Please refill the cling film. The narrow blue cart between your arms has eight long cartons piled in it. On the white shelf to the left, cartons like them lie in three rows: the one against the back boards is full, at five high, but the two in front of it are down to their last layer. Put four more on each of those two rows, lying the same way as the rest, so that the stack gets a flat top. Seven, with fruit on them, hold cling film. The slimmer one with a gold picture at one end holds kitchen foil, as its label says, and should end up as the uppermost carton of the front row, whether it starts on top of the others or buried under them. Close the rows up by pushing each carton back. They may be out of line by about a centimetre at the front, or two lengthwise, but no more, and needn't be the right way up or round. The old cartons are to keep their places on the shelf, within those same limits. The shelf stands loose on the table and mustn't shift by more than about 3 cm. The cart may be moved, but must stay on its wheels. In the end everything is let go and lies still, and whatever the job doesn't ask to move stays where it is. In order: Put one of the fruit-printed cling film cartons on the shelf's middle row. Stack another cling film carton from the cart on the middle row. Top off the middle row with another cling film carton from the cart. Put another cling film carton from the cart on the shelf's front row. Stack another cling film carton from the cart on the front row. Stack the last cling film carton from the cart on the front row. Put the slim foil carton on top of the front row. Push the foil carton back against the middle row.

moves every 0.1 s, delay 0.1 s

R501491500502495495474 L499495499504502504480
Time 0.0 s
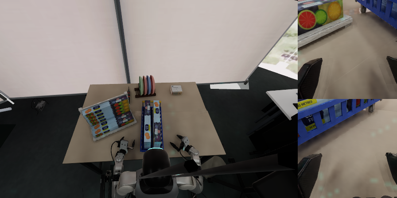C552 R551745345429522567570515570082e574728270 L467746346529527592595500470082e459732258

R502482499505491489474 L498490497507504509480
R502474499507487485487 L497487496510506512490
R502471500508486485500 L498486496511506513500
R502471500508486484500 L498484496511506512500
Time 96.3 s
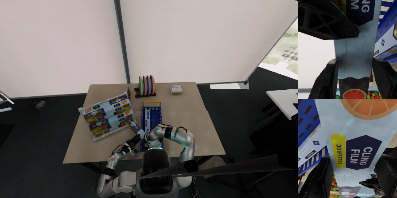C552 R498716334475594525430500429048e548656311 L489716339570502572499600498039e441721264

L499497500
L499497500
R503485499 L500498500
R506471496 L500498500
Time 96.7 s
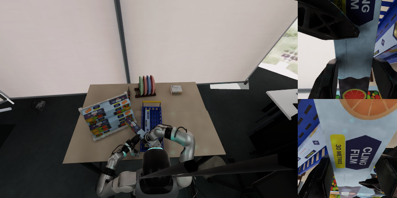C552 R498715334475593525430500429048e548656310 L489716339570502572499600499039e441721264

R507461492
R506474494
R504487498498507499500 L491499502500492500490
R503495503498514499500 L482499505500485500490
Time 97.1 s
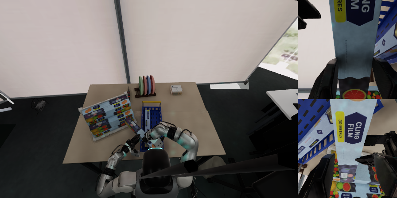C552 R499704332474593526430500428048e549651306 L489716339569501572499600499039e442721263

R503497505499518500500 L475498508501479501490
R503498506499520500500 L474497509501477502490
R504500506499520500500 L473497509501477502490
R504501506498520499500e496500500 L473498508501477501490
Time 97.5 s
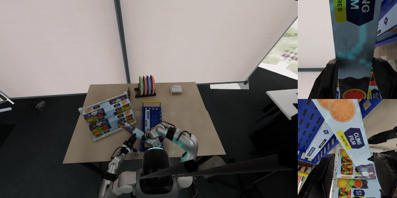C552 R499702333479593531418500442048e547649304 L481716341550502586500600498039e445723258

R505502508498520499500e496501502 L473499508501477501490
R503502507498520500500 L473499507500477502490
R502501510499520500500 L474499507500477502490
R504503512499521500500 L474499506500478502490
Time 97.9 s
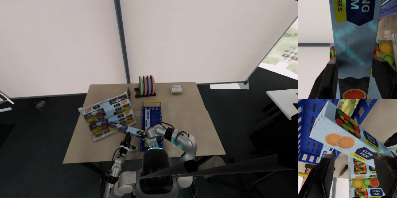C552 R499702335486593534408500461048e545649303 L471715343524501597501600498039e451727255

R505510517499520500500 L474498508500478502490
R506516522500520500500 L474497508500478502490
R506525527500516500500 L475495509500478502490
R507529530500513500500e493520520 L476494509500480502490
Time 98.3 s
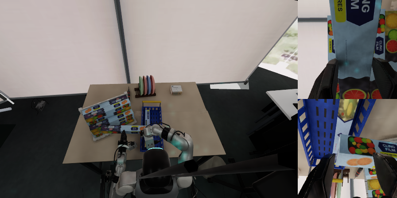C552 R499706340494593535402501481048e542651305 L461714346496502600500600498039e457731258

R507523527501509500500e496519518 L482495507500485502490
R506522527503508499500 L480495509499485502490
R504524527503508499500 L478492513499484501490
R504522525502507499500 L481491512500485501490
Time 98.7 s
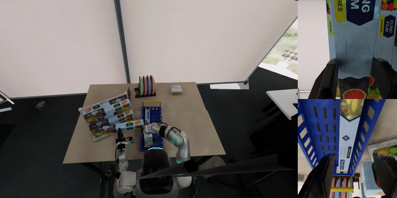C552 R500716348497594534400500492048e539657311 L453712350476502597500600498039e460734265

R506521522502506499500 L480495516499487502490
R506520516502504499500 L480496519499489502490
R506520513502504498500 L481496520499490502490
R505516512502503498500 L482497516499491502490
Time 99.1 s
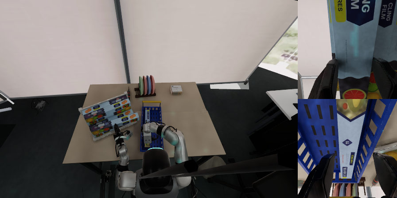C552 R500725353499594534400500497048e536663315 L445709356462502593501600498039e461735275

R505511510502502499500 L488497511499493502490
R505508507 L492498510500496502490
R505507505 L495498509501498502490
R506507504 L496499510
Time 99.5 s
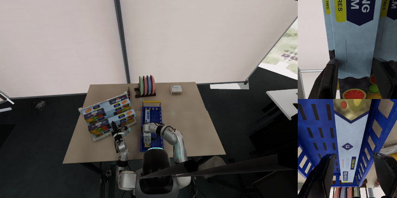C552 R500729355499594535400499499048e535666316 L440709360455504589501600497039e461734281

R505508503 L498498509
R505507503 L499497509
R505507503 L499496509
R505506503 L499496509501500503490
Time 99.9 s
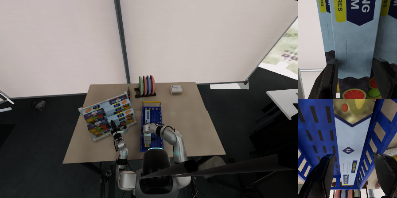C552 R500731355499594535400499499048e535668317 L438710363455504589502600497039e461733283

R504505503 L500496506
R504503503 L502495504
R505502502 L503494502
R505501503 L503494502
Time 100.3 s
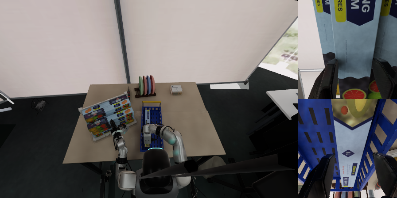C552 R500732355499594535400499499048e535668317 L437711364454504589501600496039e461733284

R505501503 L503494502
R505501503 L503494502
R504500502 L503495501
R502500501 L503497501
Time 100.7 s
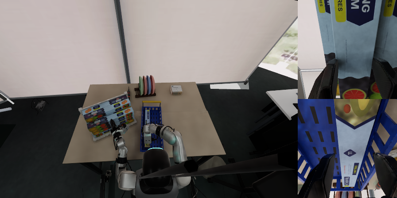C552 R501732356500593536400500499048e535668317 L438710364454503589500600497039e461733284

L502498500
L501498500
hold
hold
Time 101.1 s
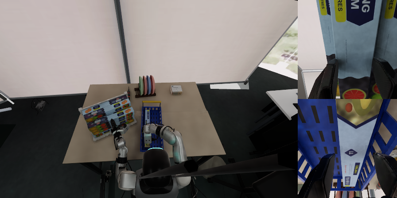C552 R501732356500593536400500499048e535669317 L438710365455502589499600497039e461733284

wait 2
R500507500 L500501500
R500512501 L499503501
R501515500 L499504501
R500513500 L499506501
R500510501500501500500 L499506501499499498490
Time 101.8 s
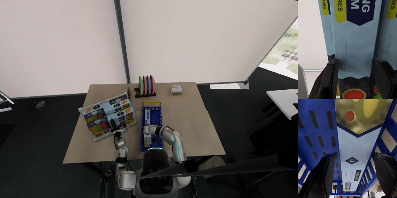C552 R501736356501593536400501499048e534670318 L438709365455501589498600498039e461733284

R500510500 L500507501
R501508501 L499507501
R501508501 L499506500
R500507501 L499505500
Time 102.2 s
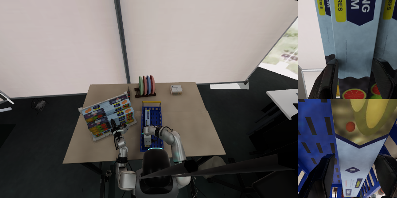C552 R501740356501593536400501500048e534672318 L438710365454502589499600498039e461733284

R500505500 L499505500
R500502500 L499505500
L499505500
L500505500
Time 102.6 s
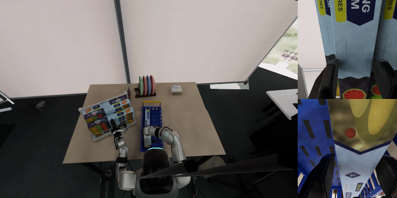C552 R501741356501593536400501500048e533673318 L438710365454501589499600498039e461733284

L500505500
L499504500
L500503500
hold
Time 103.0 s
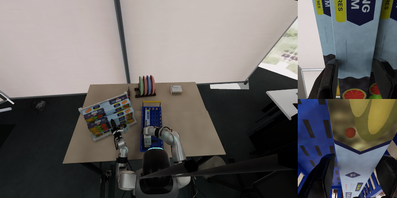C552 R501741356501593536400501500048e533673318 L438711365454502589499600498039e461733284

hold
hold
hold
R500500500500500500475 L500500500500500500524
R500500500500500500475 L500500500500500500524
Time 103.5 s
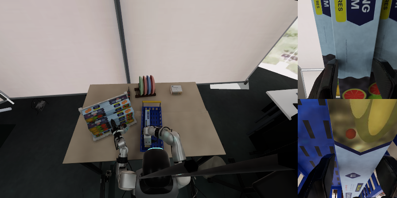C552 R501741356501593536400501500042e533673318 L438711365454502589500600498043e461733284

R500500500500500500487 L500501500500500500515
R500500500500500500491
R500500500500500500491
R500500500500500500491
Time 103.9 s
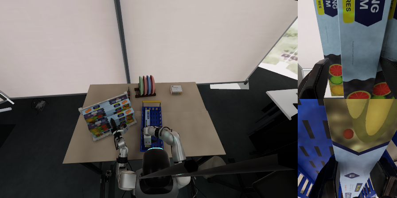C552 R501741356501593536400501500033e533673318 L438711365454501589499600499061e461733284

hold
L503502493
L507501486
L508494484
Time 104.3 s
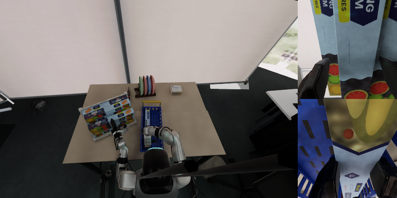C552 R501741356501593536400501500033e533673318 L438712364454503589500600497061e461733283

L507486487
R500491500 L503478494
R500483500 L500473500
R499472500 L495479508
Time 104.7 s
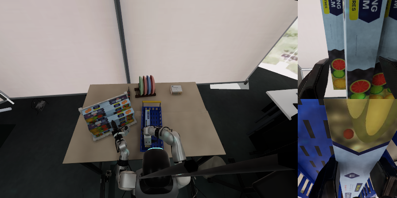C552 R502740356501593536400501499033e534673318 L441708361454502589500600497061e462734282

R498465500 L491490512
R497462499 L490501515
R497462500 L490502516
R496461500 L493501510
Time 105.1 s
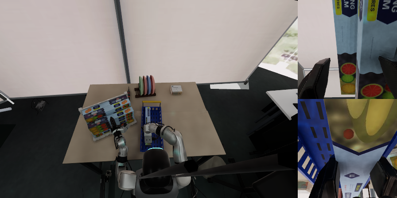C552 R502729356502593536400502499033e535667316 L438705365454501589499600498061e460732287

R497461500 L496500504
R497460500 L502498491
R497460500 L507496481
R496460500 L512492476501508500500
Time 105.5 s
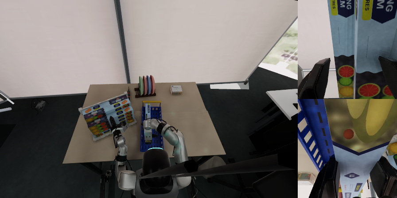C552 R502717356502593536400503499033e536663314 L438706365454503589500600497061e459731286

R496460500 L515489478502515501500
R494460496500497502490 L518489481501521500500
R491461492500492502490 L519489481502523499500e476492471
R487472486500486502490e502495496 L521489481502523499500
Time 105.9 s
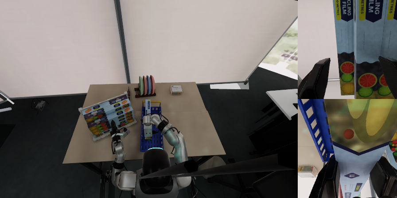C552 R502704356502593536400503498033e535660313 L443704357469503595499600496061e455731277

R485483482500482502490 L521490481502523499500
R484492480501479502490 L521490481503523499500
R485496480501479501490 L521490481503523499500
R485497480500479501490 L521490480502523499500
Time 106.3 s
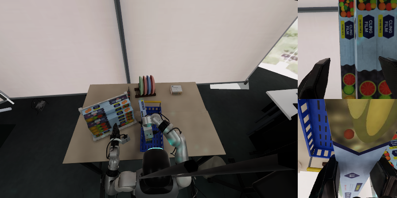C552 R498699350494593535402502478033e536659312 L450703351497503600499600497061e448728267

R485497480500479501490 L521490480502523500500
R485497480500479501490 L520490480502523500500
R485497480501479501490 L518492480502522499500
R485497480501479501490 L518493480501522499500
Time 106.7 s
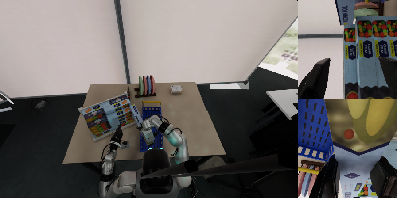C552 R493700344485594532411501455033e537657311 L459701344525502597499600498061e444723260

R485497479501479501490 L518493479501522499500
R486497480500480501490 L518493479501522499500
R487497481500481501490 L518494479501522499500
R491497487500487501490 L520494485501520499500
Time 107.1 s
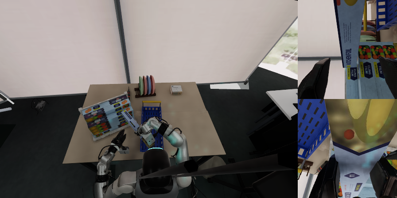C552 R489700337478594527424501435033e537657310 L467700338550502586499600498061e441719258

R495498494500494501490 L520495491501517499500
R497498497 L519496496500514498500
R497499497 L511498497499509499500
R497499497 L507498501499504499500
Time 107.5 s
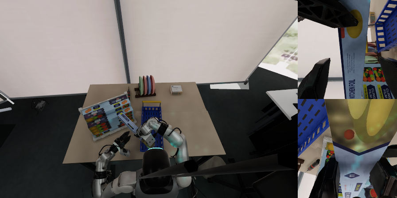C552 R488699335476594526429501429033e536657310 L475699335567501574498600500061e439717261

R497498498 L506498505
R498498499 L505498507
R499498499 L505499506500500500500
R500499500 L504499506
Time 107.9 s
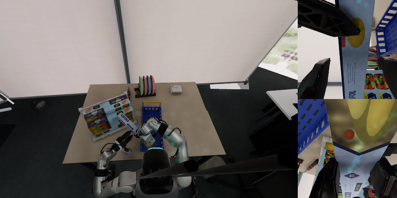C552 R487699335475593525430501429033e536657310 L477698336569501572499600499061e438717264

L504499506
L504499505
L502499503
L500499502
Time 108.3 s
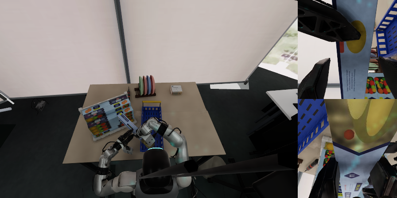C552 R487699335475593525430501429033e536657310 L480699338569501572499600499061e438717266

L498498501
L498498501
L497497501
L497497500
L497497500
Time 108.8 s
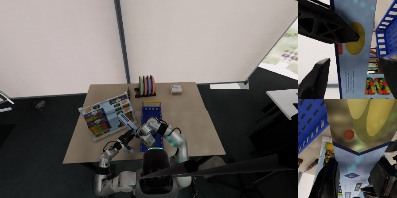C552 R487699335475593525430501429033e536657310 L480699338569501572499600499061e438717266

L498498500
hold
hold
hold
L501499501500501500462
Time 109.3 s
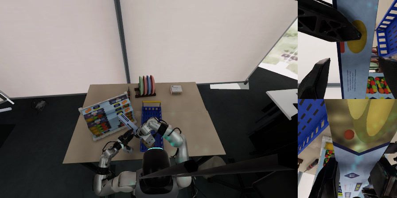C552 R487699335475593525430501429033e536657310 L480698338569501572499600499061e438717266

L502499502500501500462
L502499502500501500476
L502500501500501499489
L502500500500500499489
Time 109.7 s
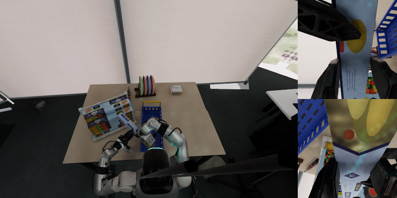C552 R487699335475593526430500429033e537657310 L480698339569501572499600499036e438717267

R499501499 L502500500500500499489
R499501499
R499501499
R499501499
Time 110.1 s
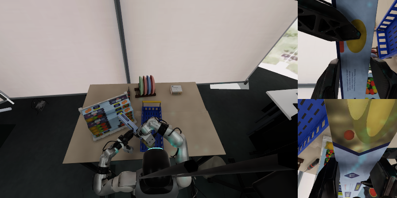C552 R488699335475593526430501429033e537657310 L480698339569501572499600499036e438717267

R499501499
R499501499
R499501499
R499501499
R499501499
R499501498500499500524
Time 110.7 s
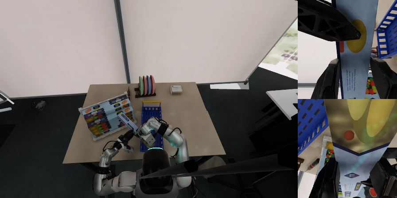C552 R488699335475593526429501429033e536657310 L480698339569501572500600499036e438717267

R499500499500499500524
R501500500500500499515
R503499503
R503499503
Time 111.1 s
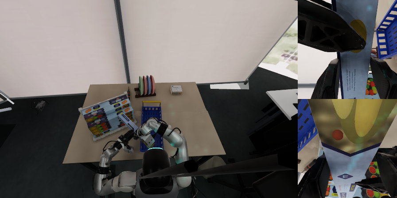C552 R486699334474593524431499428055e536657310 L480698339569501572500600499036e438717267

R502499502
hold
R503485498
R505471495
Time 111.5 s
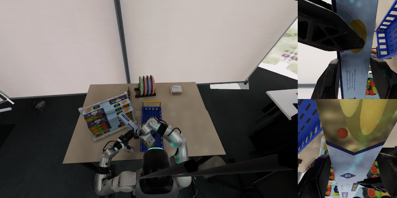C552 R487698334475594525430500428055e536656310 L480698339569501572500600499036e438717267

R507462493
R505474494
R508487499499502501500 L490499507500492500490
R513496504499505500500 L482498513500485500490
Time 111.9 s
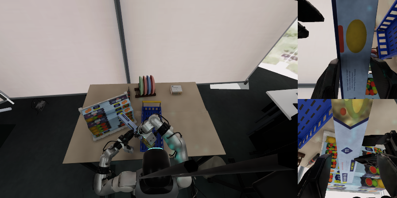C552 R489688333474593526430500429055e534653306 L480698339569501572500600499036e438717267

R520496507500508500500 L476498518500479501490
R524496508500510500500 L475499519499477501490
R529496510499512500500e523498501 L474499520499476501490
R530497510499513499500e521500502 L473499520499476501490
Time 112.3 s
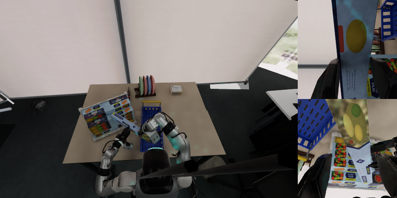C552 R496685335476593529423500436055e539651305 L472697345550501587500600499036e440719266

R530496509499513499500 L474499519500476501490
R529496508499513499500 L474501519499476501490
R531498509499513499500 L475501518499476502490
R531499510499513500500 L475501518499476502490
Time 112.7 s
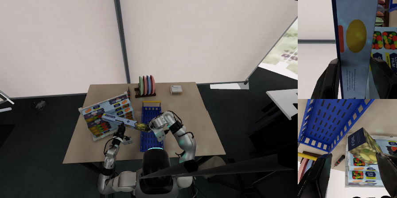C552 R507683339481593532414500449055e546650305 L462696352523501597501600499036e442722269

R532500510499513500500 L475502517500476501490
R531500510499513499500 L474503516500476501490
R531501510499513499500 L474504515499476501490
R529501510499512499500 L475505514499477502490
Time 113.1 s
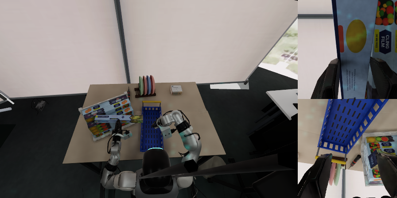C552 R518682343487593534407500463055e552650304 L453696358495501600501600499036e444724276

R520501507500509500500 L483504509499484502490
R516502506500507500500 L485504508499485502490
R516502506499507499500 L486503507500486502490
R517503506499507498500 L486501507501486502490
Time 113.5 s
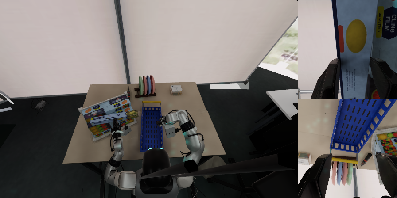C552 R525682346490593535404499473055e555651303 L446698361475503597501600498036e447725282

R512502504499505499500 L491501505500490502490
R507502502499503500500 L493500504501491502490
R506502502 L494499503501492502490
R505502502500502500500 L494499503501492502490
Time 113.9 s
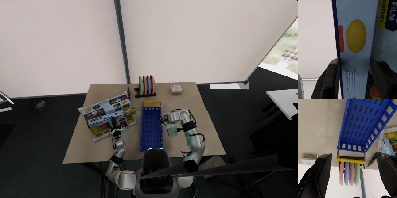C552 R529682347493593536402500478055e556651303 L442700363463503593501600497036e449725286

R505502502 L494498503501492502490
R506502502500503499500 L494499503501492502490
R504502502 L495498503501494502490
R503502502 L499497501501496502490
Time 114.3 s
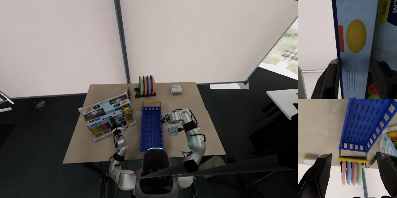C552 R530682348493593536402500480055e557651303 L439701364454504589501600496036e451726288

R502502501 L501495500
R502502501 L503494500
R501502501 L503494500
R501502501 L503494500
